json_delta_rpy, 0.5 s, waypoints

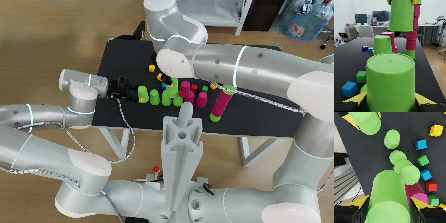R 491 61 248, -3 -6 -100, 95 -32 -1, 47. L 492 215 124, 12 -91 -39, -99 -14 1, 54. Camera -90 49 962, 50 3 -86, 6 -100 0

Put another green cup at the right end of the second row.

{"right": {"position": {"x": 31.5, "y": -78.1, "z": 11.7}, "rotation": {"roll": -1.1, "pitch": 0.5, "yaw": -0.3}, "grip": 0.47}, "left": {"position": {"x": 36.4, "y": -67.1, "z": 15.3}, "rotation": {"roll": -1.3, "pitch": -0.4, "yaw": 5.9}, "grip": 0.52}}
